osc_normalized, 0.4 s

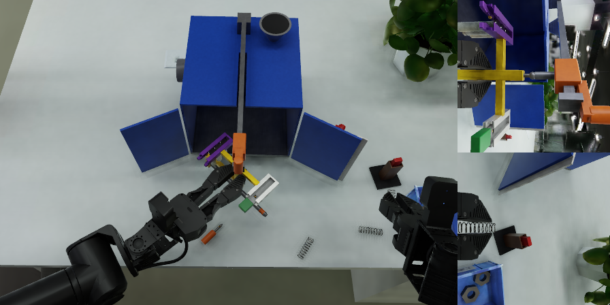R 438 -326 119, 70 -7 -71, -11 -99 -1, 15. L 492 -2 136, 70 -71 -7, -71 -70 -1, 14. Camera 159 4 871, 46 2 -89, 1 -100 -1

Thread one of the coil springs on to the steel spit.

[-0.161, 0.570, -0.112, -0.012, 0.007, 0.592, 1.00, 0.000, 0.000, 0.000, 0.000, 0.000, 0.000, 1.00]
